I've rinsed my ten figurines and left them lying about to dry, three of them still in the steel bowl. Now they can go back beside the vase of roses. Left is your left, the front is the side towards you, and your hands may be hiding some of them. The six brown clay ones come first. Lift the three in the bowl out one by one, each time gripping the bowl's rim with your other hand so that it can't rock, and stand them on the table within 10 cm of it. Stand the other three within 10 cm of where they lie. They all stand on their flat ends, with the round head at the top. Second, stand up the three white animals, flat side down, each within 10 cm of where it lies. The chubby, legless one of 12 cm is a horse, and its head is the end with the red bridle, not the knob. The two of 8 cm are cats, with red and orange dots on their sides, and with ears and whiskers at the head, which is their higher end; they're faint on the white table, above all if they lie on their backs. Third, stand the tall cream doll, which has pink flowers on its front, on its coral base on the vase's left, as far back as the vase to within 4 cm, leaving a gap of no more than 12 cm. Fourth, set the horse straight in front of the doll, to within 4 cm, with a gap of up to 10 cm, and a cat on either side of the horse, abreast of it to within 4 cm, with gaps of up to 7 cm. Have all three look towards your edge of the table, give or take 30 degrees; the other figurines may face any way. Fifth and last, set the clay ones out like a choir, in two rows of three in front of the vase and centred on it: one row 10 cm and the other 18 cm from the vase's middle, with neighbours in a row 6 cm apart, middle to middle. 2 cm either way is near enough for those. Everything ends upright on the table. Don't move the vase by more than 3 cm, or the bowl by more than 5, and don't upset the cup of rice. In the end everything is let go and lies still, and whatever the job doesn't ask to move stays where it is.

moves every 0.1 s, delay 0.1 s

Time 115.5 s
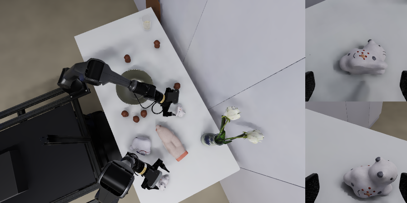C576 R511726199571553454443504418093 L531723296564575485483495402098

R495491495496500500500 L501503494
R497493494496500500500 L501503494
R498495494496500500500 L501502494
R498496494495499500500 L501502494
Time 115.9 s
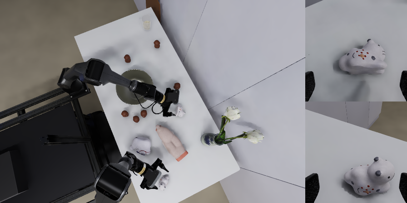C576 R510725199571553453443504418093 L531723295564575485483494402098

R498496494495500500500 L501502495
R499496494496500499500 L501502496
R499496494496500499500 L500501497
R500496496497500499500
